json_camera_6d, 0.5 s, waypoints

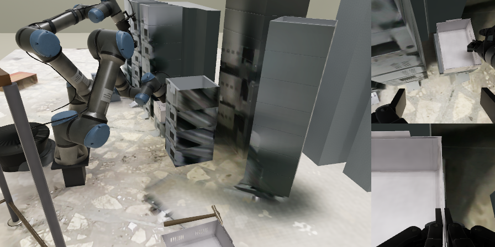R -53 -87 1759, 57 60 56, 36 44 -82, 5. L -314 -487 1693, 44 74 51, 23 46 -86, 88. Camera 910, 3 -89 -45
{"right": {"position": [-0.053, -0.087, 1.759], "rotation": [0.737, -0.675, -0.034, 0.361, 0.436, -0.825], "gripper": 0.005}, "left": {"position": [-0.314, -0.487, 1.693], "rotation": [0.869, -0.494, -0.037, 0.227, 0.463, -0.857], "gripper": 0.088}}

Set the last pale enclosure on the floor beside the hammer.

{"right": {"position": [-0.053, -0.108, 1.749], "rotation": [0.739, -0.673, -0.029, 0.362, 0.433, -0.826], "gripper": 0.000}, "left": {"position": [-0.314, -0.487, 1.693], "rotation": [0.869, -0.494, -0.037, 0.227, 0.463, -0.857], "gripper": 0.088}}
